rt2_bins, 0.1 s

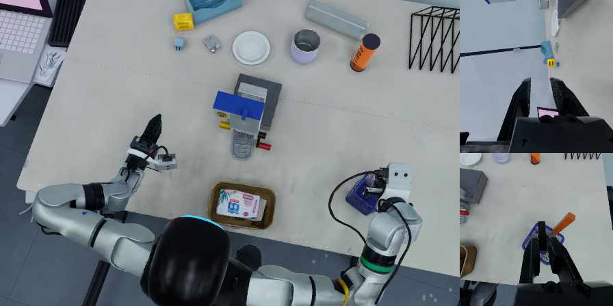R 299 -338 157, 65 13 -75, 17 -99 -2, 12. L 311 205 150, 99 -13 -7, -6 10 -99, 29. Camera -1 -63 1130, 27 8 -96, 26 -96 0

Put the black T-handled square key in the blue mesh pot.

0 128 128 127 128 128 128 255 128 128 128 128 128 128 160
